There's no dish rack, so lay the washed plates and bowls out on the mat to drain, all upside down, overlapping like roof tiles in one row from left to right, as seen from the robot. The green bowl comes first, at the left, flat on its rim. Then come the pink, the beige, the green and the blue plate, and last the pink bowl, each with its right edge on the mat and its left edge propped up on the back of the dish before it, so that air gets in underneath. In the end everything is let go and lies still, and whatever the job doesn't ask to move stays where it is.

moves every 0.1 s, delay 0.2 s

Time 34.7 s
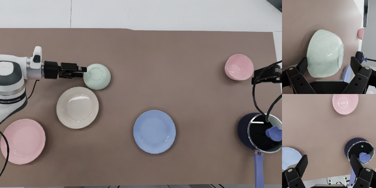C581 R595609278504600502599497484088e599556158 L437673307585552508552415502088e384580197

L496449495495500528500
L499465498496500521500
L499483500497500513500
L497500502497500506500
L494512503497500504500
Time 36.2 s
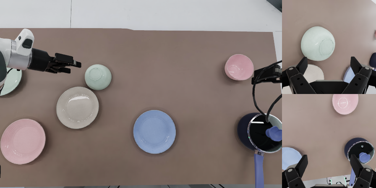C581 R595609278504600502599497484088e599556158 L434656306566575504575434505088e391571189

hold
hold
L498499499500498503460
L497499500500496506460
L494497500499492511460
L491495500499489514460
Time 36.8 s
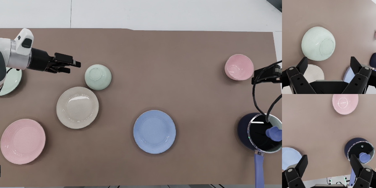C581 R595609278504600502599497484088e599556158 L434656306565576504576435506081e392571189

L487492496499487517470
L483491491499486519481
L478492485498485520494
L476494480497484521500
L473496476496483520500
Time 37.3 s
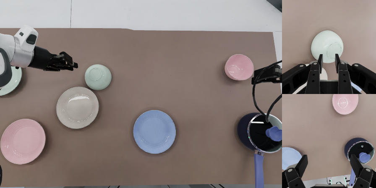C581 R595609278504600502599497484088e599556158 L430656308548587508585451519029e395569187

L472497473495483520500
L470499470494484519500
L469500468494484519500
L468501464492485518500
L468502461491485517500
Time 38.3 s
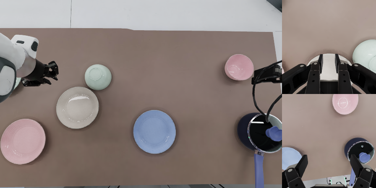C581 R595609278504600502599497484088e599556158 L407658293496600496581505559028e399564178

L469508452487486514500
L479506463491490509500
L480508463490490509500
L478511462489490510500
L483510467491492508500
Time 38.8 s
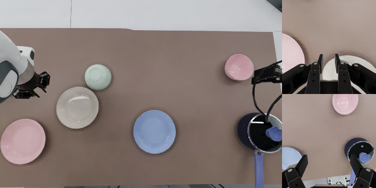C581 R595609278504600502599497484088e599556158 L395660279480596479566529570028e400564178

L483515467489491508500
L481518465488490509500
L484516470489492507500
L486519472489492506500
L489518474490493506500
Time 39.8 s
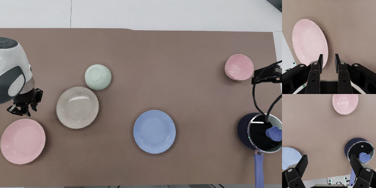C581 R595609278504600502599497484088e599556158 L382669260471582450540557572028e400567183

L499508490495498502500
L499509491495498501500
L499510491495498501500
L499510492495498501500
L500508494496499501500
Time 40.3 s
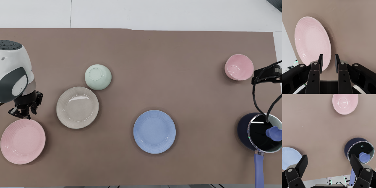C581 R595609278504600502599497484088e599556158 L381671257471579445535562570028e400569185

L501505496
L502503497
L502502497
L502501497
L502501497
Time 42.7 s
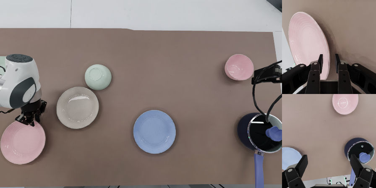C581 R595609278504600502599497484088e599556158 L377684249471574440533567567028e400571188

L498496493503501499500
L498496493503501499500
L498497493503501499500
L498497494503501499500
L498497494
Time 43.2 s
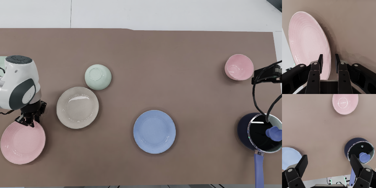C581 R595609278504600502599497484088e599556158 L377684248471575440533567567028e399570187

L499497495502500499472
L501498497501500500472
L501500499500500500473
L502501501500500500488
L501502502500500500494
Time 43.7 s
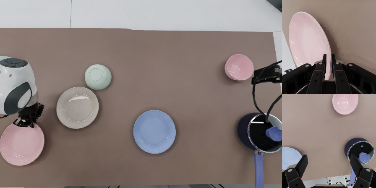C581 R595609278504600502599497484088e599556158 L376683246472577442534564569010e399568184

L500502502500500500494
L499501502499500501494
L499501502
L500501502
hold
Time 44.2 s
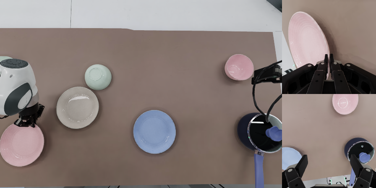C581 R595609278504600502599497484088e599556158 L376683246471577443534564569007e398567183

hold
L500496502
L500491502500499500494
L500478502501499500494
L500466501502499499494
L500448500506499497494
L501434499509500495494
L501433496510500494494
L502439494510500493494
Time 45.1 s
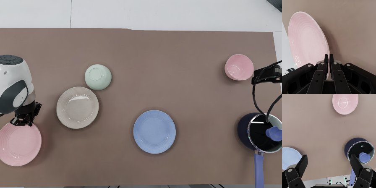C581 R595609278504600502599497484088e599556158 L376676248471578444534563570007e398566181

L504460492507500494494
L505480491503500495494
L507495490500500496494
L507502491499500496494
L507502492499500496494
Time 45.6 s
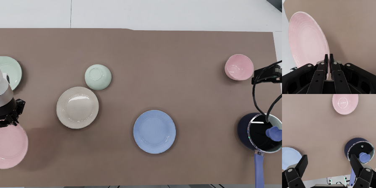C581 R595609278504600502599497484088e599556158 L375658249473584453536554576007e397560169

L507501494500500496494
L506500495500499496494
L505498497
L502497497
L500497498
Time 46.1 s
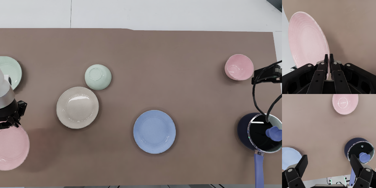C581 R595609278504600502599497484088e599556158 L376659247475584452537554575007e397560169

L499497498
L499499498
hold
hold
hold
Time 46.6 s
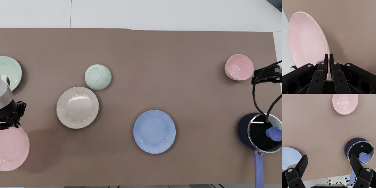C581 R595609278504600502599497484088e599556158 L376658247477585452538553576007e397559167

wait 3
L501494504503502499494
L502487506506504498494
L504476511511507495494
L507467514515508493494
L512460517518510490494
L515457519520511488494
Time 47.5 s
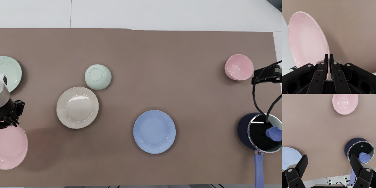C581 R595609278504600502599497484088e599556158 L377655249478588457542548577007e396558164

L519458521521512487494
L521461523521513487494
L525465525521513486494
L529467527520512486494
L533470529519512485494
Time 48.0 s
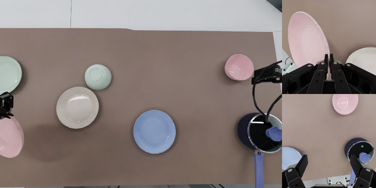C581 R595609278504600502599497484088e599556158 L384639258489598483559520578007e395555151

L536471531518512485494
L537475531517512486494
L536477530516511486494
L529482524512509489494
L529484523511509489494
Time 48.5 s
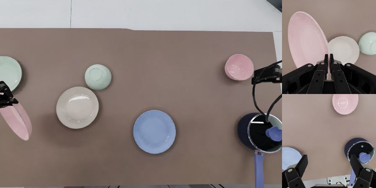C581 R595609278504600502599497484088e599556158 L397628269509599507571489569007e395554144

L532483525512509488494
L530484524511508489494
L532485525511508488494
L535485527511509487494
L531488525509508489494
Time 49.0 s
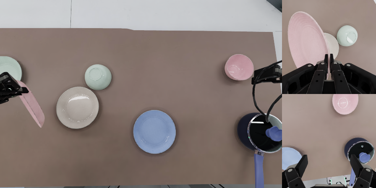C581 R595609278504600502599497484088e599556158 L409622276527595519575467558007e394554144

L533491528509508488494
L536493532509509487494
L533495532509508488494
L535497534508508488494
L538497536509508487494
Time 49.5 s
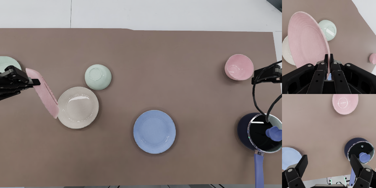C581 R595609278504600502599497484088e599556158 L422616282546585526573447544007e394554145

L534498534508508488494
L536500535508508488494
L538501536508509486494
L534502534507507488494
L537506534506508487494
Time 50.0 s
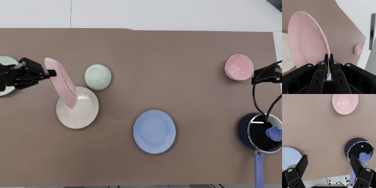C581 R595609278504600502599497484088e599556158 L435614289563572528565431531007e396555151

L540507534506509486494
L535507530505508487494
L536512531505509486494
L539514531505510485494
L534514528505509487494
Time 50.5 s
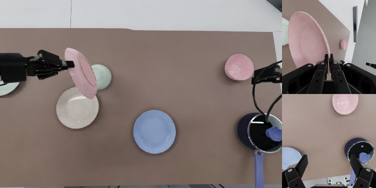C581 R595609278504600502599497484088e599556158 L448615296578556527553417519007e398557161

L535520528504509486494
L536524528504510484494
L532523525503509486494
L528530524503509485494
L526535523503509485494
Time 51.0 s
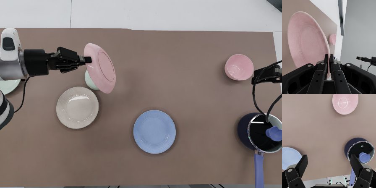C581 R595609278504600502599497484088e599556158 L461621301590539520538408509007e401562173

L524537521503509484494
L521543519502508485494
L517546517502507485494
L512537515501506489494
L508532513501505491494
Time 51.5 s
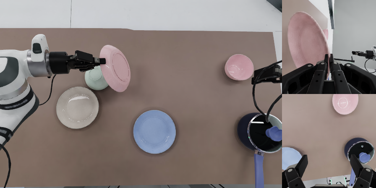C581 R595609278504600502599497484088e599556158 L469633305597521512521402503007e402570187

L506527511501504492494
L504520510501503494494
L504517509500502495494
L501512508500501497514
L499509508500501499509
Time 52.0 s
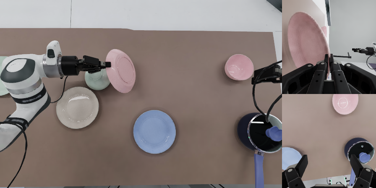C581 R595609278504600502599497484088e599556158 L471644306599514507514401501007e402578196

L493510507499501505524
L486514506499501512515
L483520504498501519529
L482521503496500523517
L486520501496500524528
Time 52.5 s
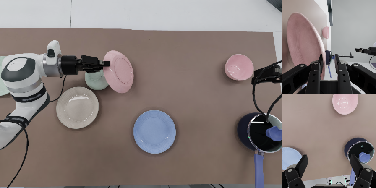C581 R595609278504600502599497484088e599556158 L469647307598518507518402499029e402578197

L491520500495500525517
L495522500495500525529
L496524500496499525517
L499526501496499525529
L500528501496499525518
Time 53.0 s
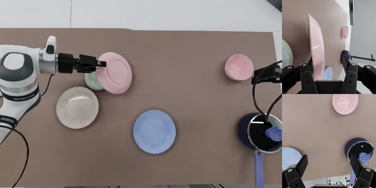C581 R595609278504600502599497484088e599556158 L464654307589545506545411501065e405576194

L499527502496499525514
L496527503496499525500
L491521503497498518500
L487515503498498512500
L483511502498498507500
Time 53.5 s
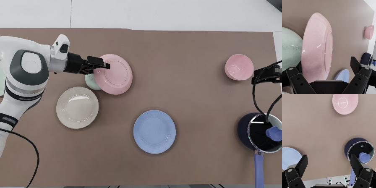C581 R595609278504600502599497484088e599556158 L464662307573569505568427502088e410575192

L480510501498499505500
L480506500497499504500
L482503498497499503500
L481495496497500507500
L479486495497500511500
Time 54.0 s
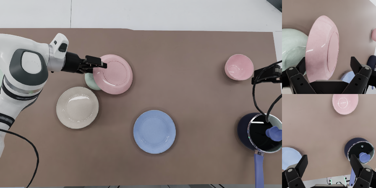C581 R595609278504600502599497484088e599556158 L459663308569573506573431503088e410574191

L481471494496500516500
L484459495496499520500
L490452497496499524500
L495451499496499527500
L498469501497499520500
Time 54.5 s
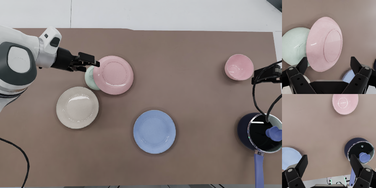C581 R595609278504600502599497484088e599556158 L452654307557582504582443503088e409572188

L499487503497498513500
L496505504498498508500
L493512504497498506500
L494513504497498505500
L495513504497498505500
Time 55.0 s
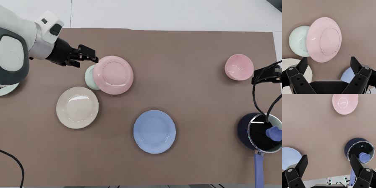C581 R595609278504600502599497484088e599556158 L452641306543590504590457503088e411570185

L498510505498498504500
L500506505
L501502504
L501499502
L500498501
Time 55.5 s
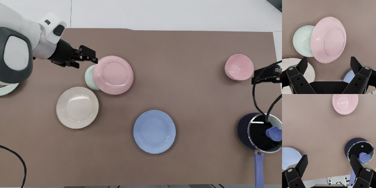C581 R595609278504600502599497484088e599556158 L451644306539592502592461506088e412571186

L499498500
hold
hold
hold
hold
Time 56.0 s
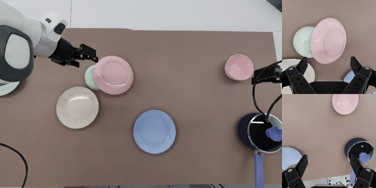C581 R595609278504600502599497484088e599556158 L451644307539592502592461506088e412571187

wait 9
L499499497500503502460
L497499496500505505460
L495498493500508510460
L495495491501511514460
L495495485501513517470
L495496480502515519481
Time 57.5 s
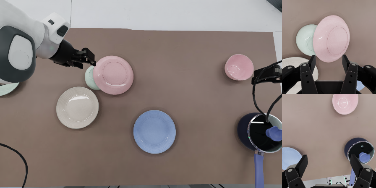C581 R595609278504600502599497484088e599556158 L450645305533594500594467503053e413571186

L495499472502515519494
L495500465503516519500
L495504456504516519500
L495506450504516519500
L497509447506515518500
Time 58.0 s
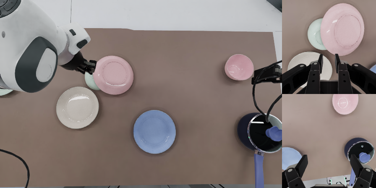C581 R595609278504600502599497484088e599556158 L449646298506600498599493484028e416569182

L498511445506514516500
L499509455505511511500
L500511455506510510500
L499512456507511511500
L500512460507510509500
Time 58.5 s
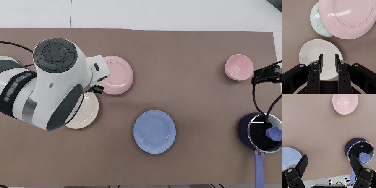C581 R595609278504600502599497484088e599556158 L448650282482598504593518467028e415563170

L503514456507510509500
L503514455508511510500
L502513458507510509500
L504515456508511509500
L503517457509512510500
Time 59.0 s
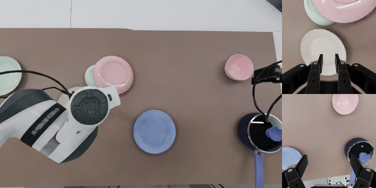C581 R595609278504600502599497484088e599556158 L448656268467593514583536457028e411558161

L502516461509511509500
L502518464509510508500
L501517470508509507500
L500516475508509506500
L500513480507508505500
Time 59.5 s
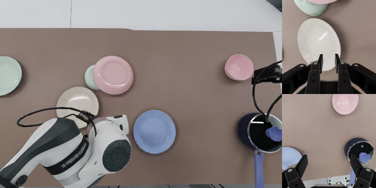C581 R595609278504600502599497484088e599556158 L449664255456586527570552451028e408556154

L500508485505506503500
L499505490505505502500
L499503494504504501500
L499503496504504500500
L500504496504504500500
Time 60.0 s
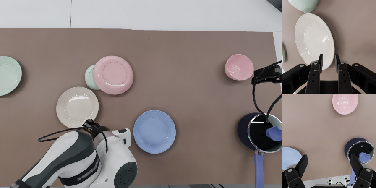C581 R595609278504600502599497484088e599556158 L448671250452580536562560449028e408556153

L500505496505504501500
L500505496505503501500
L501504497504503501500
L502502498503502500500
L503500499
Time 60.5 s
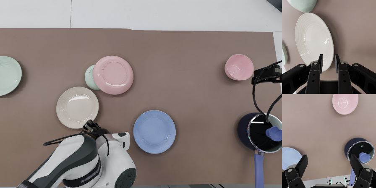C581 R595609278504600502599497484088e599556158 L447673249451577540558564449028e409556153

L504499499
L504499499
L504499499
L503499499
L502499499
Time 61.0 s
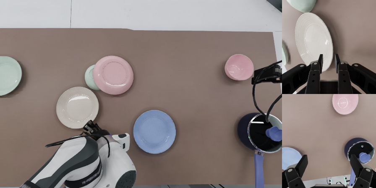C581 R595609278504600502599497484088e599556158 L447674249451576542557565449028e409556153

hold
L499498500
L498498500
L498498500
L498498500
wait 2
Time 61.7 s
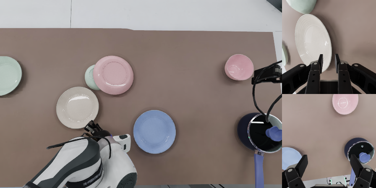C581 R595609278504600502599497484088e599556158 L448674249451576543557565450028e409556152

hold
hold
hold
hold
hold
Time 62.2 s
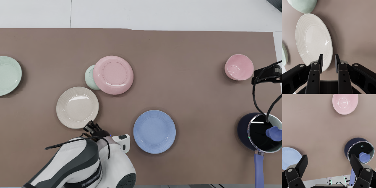C581 R595609278504600502599497484088e599556158 L448674248451576543557565450028e408556152

L498509503
L497518505
L491524510
L486528514
L485527517
L486524518
L490519516
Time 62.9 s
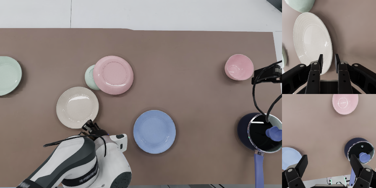C581 R595609278504600502599497484088e599556158 L445677250453576544557564449028e408556153

L493515514
L497512511
L498510510
L499509509
L500508508
